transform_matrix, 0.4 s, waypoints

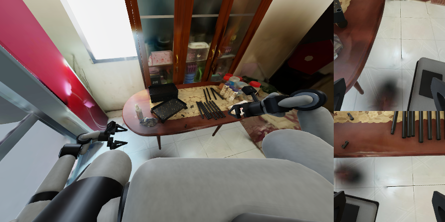R 420 -319 323, 57 14 -81, 21 -98 -2, 89. L 351 316 173, 26 -83 -50, -95 -30 0, 89. Base. Camera 65 60 690, 70 1 -72, 1 -100 0
right matrix: 0.794 0.214 0.569 0.420 0.165 -0.977 0.137 -0.319 0.585 -0.015 -0.811 0.323; gripper: 0.089
left matrix: 0.152 -0.954 0.260 0.351 -0.475 -0.301 -0.827 0.316 0.867 0.002 -0.499 0.173; gripper: 0.089
base: 0.000 0.000 0.000

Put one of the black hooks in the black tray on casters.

right matrix: 0.790 0.221 0.572 0.420 0.163 -0.975 0.152 -0.318 0.591 -0.027 -0.806 0.323
left matrix: 0.157 -0.953 0.258 0.351 -0.470 -0.302 -0.829 0.316 0.869 0.009 -0.495 0.172
base: 0.019 0.003 0.000
